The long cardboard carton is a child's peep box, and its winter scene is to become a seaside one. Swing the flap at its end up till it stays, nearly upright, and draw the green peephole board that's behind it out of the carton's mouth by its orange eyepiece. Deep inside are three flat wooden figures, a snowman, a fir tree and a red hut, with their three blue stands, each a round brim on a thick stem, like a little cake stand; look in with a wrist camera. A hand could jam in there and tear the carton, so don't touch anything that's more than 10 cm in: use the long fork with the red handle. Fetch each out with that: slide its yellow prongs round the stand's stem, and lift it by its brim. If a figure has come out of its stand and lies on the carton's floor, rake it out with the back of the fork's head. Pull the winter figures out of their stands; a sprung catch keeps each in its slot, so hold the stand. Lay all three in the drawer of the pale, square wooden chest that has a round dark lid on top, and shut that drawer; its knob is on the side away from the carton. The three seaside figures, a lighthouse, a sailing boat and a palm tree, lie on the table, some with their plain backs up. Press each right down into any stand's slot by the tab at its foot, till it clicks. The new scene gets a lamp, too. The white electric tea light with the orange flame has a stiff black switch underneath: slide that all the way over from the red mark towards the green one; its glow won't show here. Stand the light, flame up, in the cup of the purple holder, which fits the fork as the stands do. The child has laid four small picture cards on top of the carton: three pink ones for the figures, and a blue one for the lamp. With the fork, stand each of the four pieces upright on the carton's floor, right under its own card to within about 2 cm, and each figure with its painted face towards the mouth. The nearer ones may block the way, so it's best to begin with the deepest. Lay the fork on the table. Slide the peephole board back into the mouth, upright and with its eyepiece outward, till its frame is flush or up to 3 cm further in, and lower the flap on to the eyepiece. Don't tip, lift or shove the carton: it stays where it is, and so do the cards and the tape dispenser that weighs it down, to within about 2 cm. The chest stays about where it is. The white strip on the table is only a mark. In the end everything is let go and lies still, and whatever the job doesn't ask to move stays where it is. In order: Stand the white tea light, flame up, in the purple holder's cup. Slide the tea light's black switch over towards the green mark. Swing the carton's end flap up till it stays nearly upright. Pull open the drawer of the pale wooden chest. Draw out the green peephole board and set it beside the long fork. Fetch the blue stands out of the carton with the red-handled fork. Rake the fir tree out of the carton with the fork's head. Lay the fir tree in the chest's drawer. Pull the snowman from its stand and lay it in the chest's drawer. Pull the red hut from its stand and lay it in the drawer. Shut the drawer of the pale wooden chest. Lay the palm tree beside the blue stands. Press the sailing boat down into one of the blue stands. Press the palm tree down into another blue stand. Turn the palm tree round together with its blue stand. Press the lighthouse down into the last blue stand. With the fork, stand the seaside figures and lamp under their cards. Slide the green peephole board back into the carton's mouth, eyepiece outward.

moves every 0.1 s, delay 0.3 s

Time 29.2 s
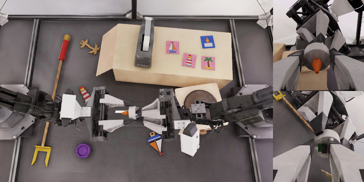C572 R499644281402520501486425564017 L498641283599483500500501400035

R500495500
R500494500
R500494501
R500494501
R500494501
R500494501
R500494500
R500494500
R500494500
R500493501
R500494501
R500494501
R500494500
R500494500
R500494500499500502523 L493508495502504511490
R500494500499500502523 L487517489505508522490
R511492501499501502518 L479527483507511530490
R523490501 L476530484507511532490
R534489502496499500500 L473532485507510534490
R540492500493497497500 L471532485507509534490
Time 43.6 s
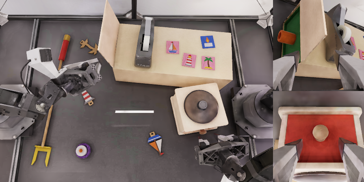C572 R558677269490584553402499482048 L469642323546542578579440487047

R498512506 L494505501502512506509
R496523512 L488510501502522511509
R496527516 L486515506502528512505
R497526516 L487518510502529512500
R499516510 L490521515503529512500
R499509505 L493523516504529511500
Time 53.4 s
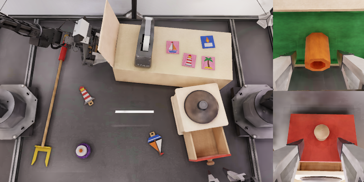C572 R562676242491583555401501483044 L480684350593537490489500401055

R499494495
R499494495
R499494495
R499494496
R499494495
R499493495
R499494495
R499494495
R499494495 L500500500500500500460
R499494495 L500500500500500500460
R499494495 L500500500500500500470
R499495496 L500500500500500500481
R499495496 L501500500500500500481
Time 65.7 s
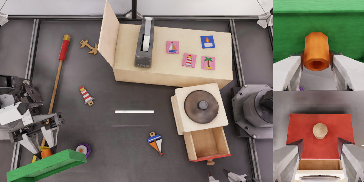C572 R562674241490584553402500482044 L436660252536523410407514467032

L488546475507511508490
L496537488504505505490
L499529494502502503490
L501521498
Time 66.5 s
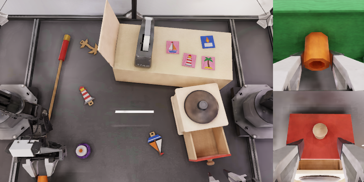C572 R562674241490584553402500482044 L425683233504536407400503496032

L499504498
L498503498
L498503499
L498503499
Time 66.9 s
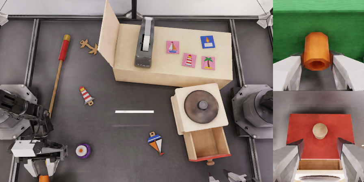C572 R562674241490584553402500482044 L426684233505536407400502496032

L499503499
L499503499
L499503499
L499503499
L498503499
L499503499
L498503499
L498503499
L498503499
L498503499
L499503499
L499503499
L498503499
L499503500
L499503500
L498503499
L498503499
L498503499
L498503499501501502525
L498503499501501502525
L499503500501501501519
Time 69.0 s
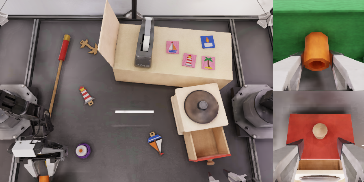C572 R562674241490584553402500482044 L426684233504536407400502496032

L499503499
L499503499
L499503500
L498503500
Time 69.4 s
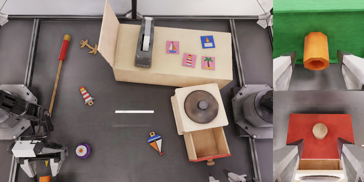C572 R562674241490584553402500482044 L426685233504536407400502496055

L498496517
L498488535500500502500
L509486547496489507505
L515487549493481513505
L522491543490475517500
L525493538488472518500
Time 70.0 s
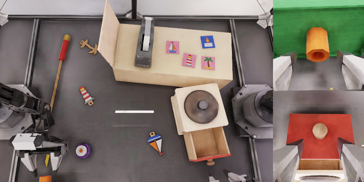C572 R562674241490584553402500482044 L426683238503536407400503498055

L527496535486471519500
L528498535485470519500
L529499537484470519500
L529500538484470519500
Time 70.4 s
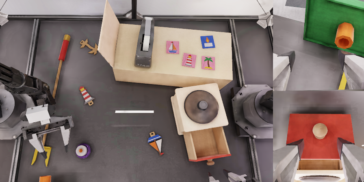C572 R562674241490584553402500482044 L435678254525529407405486471059

L528500540484469518500
L528501542484469517500
L526502544483469516500
L524503544483470516500
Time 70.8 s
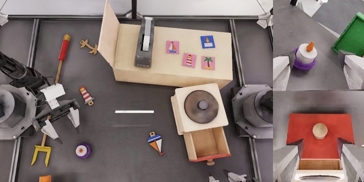C572 R562674241490584553402500482044 L448677269555521419431456442059

L522503547483469515500
L520504547483469514500
L518504550483469512500
L516504551482469511500
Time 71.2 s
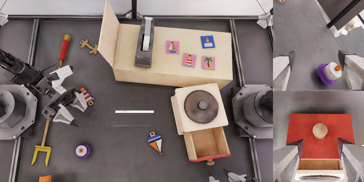C572 R562674241490584553402500482044 L458677284578520440466433434059

L513505553482468510500
L513505554482468509500
L513506555482468508500
L514506557482468507500
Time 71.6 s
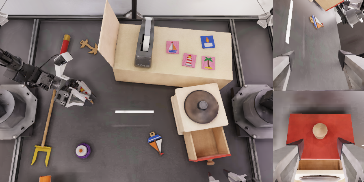C572 R562674241490584553402500482044 L464678301592522468501417445059

L516507557482469506500
L518508554481469505500
L523512552480470504500
L527515549479470503500
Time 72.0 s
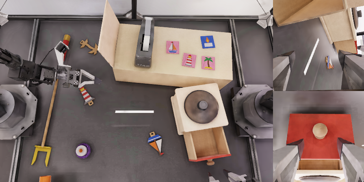C572 R562674241490584553402500482044 L468680318596528496525409468059

L520513531486481502500
L510508513494492502500
L504504503
L503502501
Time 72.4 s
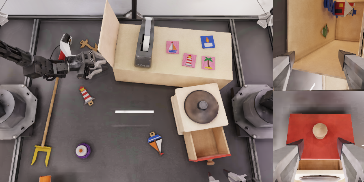C572 R562674241490584553402500482044 L476683338590536526536407505059

L502502500
L503502500
L503501500
L503501500
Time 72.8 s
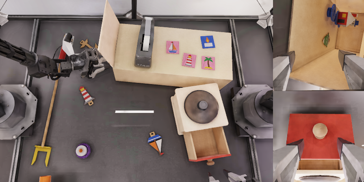C572 R562674241490584553402500482044 L477685340588538529537407510059

L502501500
L503501500
L503501500
L503501500
L503501500
L503501500
L501502499
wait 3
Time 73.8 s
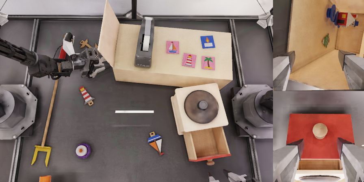C572 R562674241490584553402500482044 L477685341588538529537407510059

L501501498
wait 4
R496492509494510505500 L484498505497507507486
R496492509494510505500 L481498506496507508486
R492486517490516509500 L470493516497508512492
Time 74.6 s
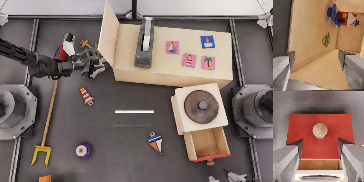C572 R562674241490584553402500482044 L478685340588538528537408510059

R496492513493512506500 L475494511498508511500
R494487517489516508500 L468494513500510515500
R496492512493511505500 L472497512502509513500
R494488517490516508500 L467496514503510515500
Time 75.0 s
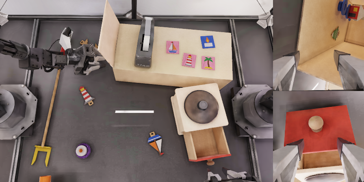C572 R560671244490588547401491496044 L471685341586549517547413513046

R497493513493512506500 L471497512502508514500
R494488517490517508500 L467496514503509517500
R496493513493512505500 L473497512503507515500
R493489517490517508500 L467495515503509518500
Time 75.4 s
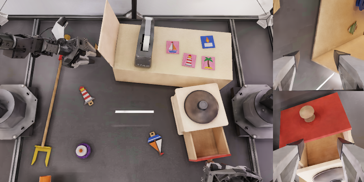C572 R558667248490591540402484511044 L463685344579561507560421510046

R496494512493511506500 L475495512502507514500
R494489516490516509500 L469493513502507519500
R492486521487521511500 L462492513502508525500
R489481526484526514500 L456489515503509530500
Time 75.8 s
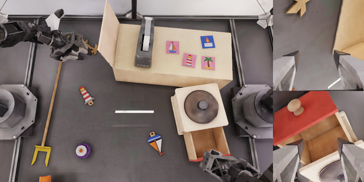C572 R556662254487594530408477533044 L451684347564577499577436503046

R489481528483528514500 L455488517504508532500
R489481527482527514500 L457487517505507533500
R489482527483527514500 L460487516505506533500
R489482527483527515500 L473505516504505524500
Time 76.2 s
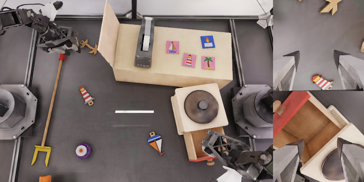C572 R553656261479596518424472559044 L438683350537593493593463496046

R490482526483527514500 L483526518503504516500
R489482526483527515500 L493523514502502507500
R489482527483527515500 L498511509502500503500
R489483526483526515500 L500501506
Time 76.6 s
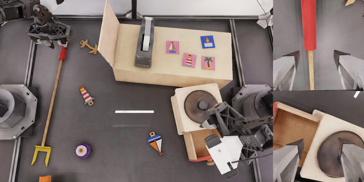C572 R549647271465593507454477586044 L426683354503600495599497488046

R488482526483526514500 L501499504
R491490516489517509500 L501499503
R495499507495508503500 L501499503
R498506500 L501499504
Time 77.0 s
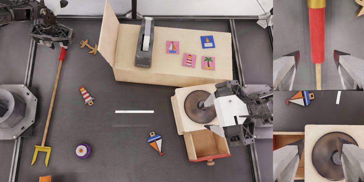C572 R546639281448586501489491599044 L424687356498600496599502487046

R498506499 L501499503
R497505499 L501499503
R497505499 L501499504
R498506499 L501499503
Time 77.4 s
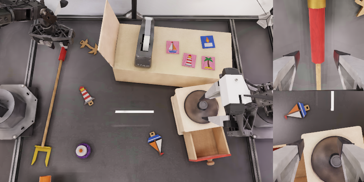C572 R545636284443582501500498600044 L424687356498600496599502487046

R498506499 L501499504
R497505499 L501499503
R497506500 L501499503
R497505500 L501499503
R498505499 L501499503
R497506500 L501499504
R498506499 L501499503
R497506499 L501499503
R497505499 L501499504
R497505499 L501499503
R497506499 L501498504
R498506499 L501499503
R497505500 L501499503
R497505499 L501499503
R497505499 L501499503
R497506499 L501499503
R497505499 L501499503
R497506500 L501499504
R497506500 L502506508
R497506500 L503513512
R497506499 L502511511
R498505499 L501511511
R498505499 L500510511
R498505499 L500508510
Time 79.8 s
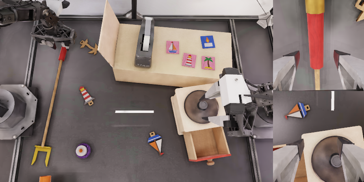C572 R545636284443582501500499600044 L425690357497600495599502487046

R498504499 L499507510
R498505500 L499507508
R498504500 L499506509
R498504500 L499506508
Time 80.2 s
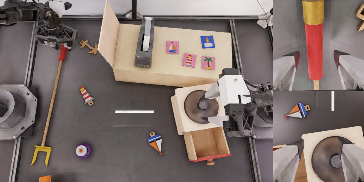C572 R545637284443582501500499600044 L425694359497600495599502487046

R498505499 L499506508
R498504499 L499506509
R498505500 L499503508
R498504500 L498501506
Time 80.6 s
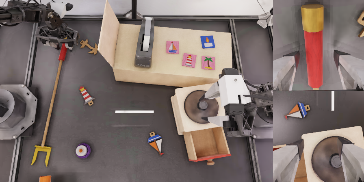C572 R545637284443582501500499600044 L426696360497600495599502487046

R498504500 L498499506
R498505499 L499499505
R498504499 L499499505501500499460
R498504499 L499499505501500499460
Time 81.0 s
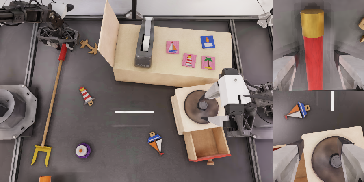C572 R545637284443582501500499600044 L426698361497600496599502487046

R498504500 L498498505501499499467
R499505500 L499498505501499499479
R498505500 L499498505501499499479
R498503500 L499498505502499499479
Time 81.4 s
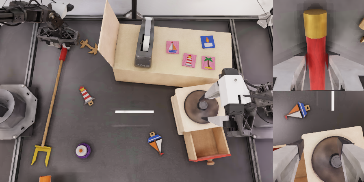C572 R545637284443582501500499600044 L425698361497600495599502487022

R499503500 L499499505
R499503500 L499498505
R499503500 L499498504
R499503500 L499498504
R499503500 L499498504
R499503500 L499498504
R499502500 L499498504
R499503500 L499498504
R499503499 L499498504
R499502500 L499498504
L499498504
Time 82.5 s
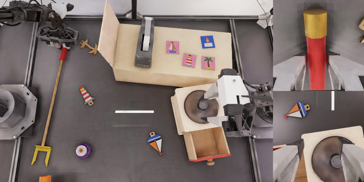C572 R544637284444583501500498600044 L426698361498600496599502487022

L499498504
L499499504
L499498504
L499498504
L499498504
L499498504
L499498504
L499498504
L499498504
L499498503
L499499502
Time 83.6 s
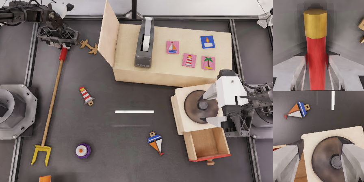C572 R544638284444583501500498600044 L426698361498600496599502487022

hold
hold
hold
L499489496
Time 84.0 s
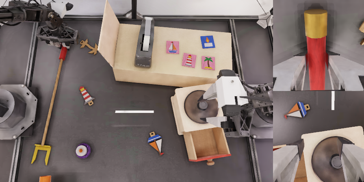C572 R544638284444583501500498600044 L425698362498600497599501487022

L498478492
L491466483
L483460474
L471458473499495501490
L462459476500491501490
L457470484499487501490
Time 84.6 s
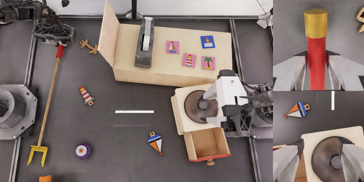C572 R544638284444583501500498600044 L424690359499600498599501487022

L458478491499485501490
L463486494499485501490
L463491497499484500490
L461494499499482500490
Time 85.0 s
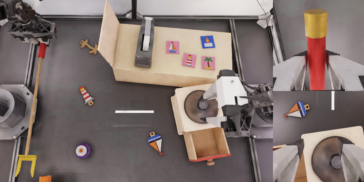C572 R544638284444583501500498600044 L411676354499600499600501498022

L471498500498486500490
L470500500498485501490
L468502500498482500490
L462503502499478500490
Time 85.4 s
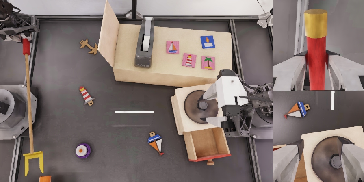C572 R544638284444583501500498600044 L398671354500600501598500518022

L460506502499477500490
L463508502499478500490
L464510502498478500490
L465513502498478500490
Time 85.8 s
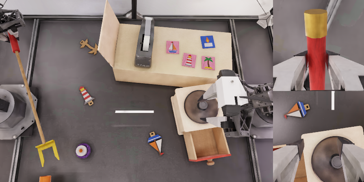C572 R544638284444583501500498600044 L388670355499600500593500536022

L466513502498478500490
L467514503498478500490
L466514504498478501490
L467514508499478501490
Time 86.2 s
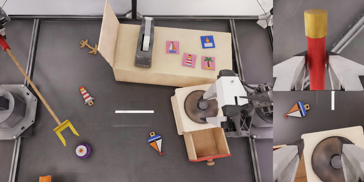C572 R544638284444583501500498600044 L375672357499600501580500560022

L467514510500478501490
L468514513500478500490
L467514515500479500490
L470514518500480501490
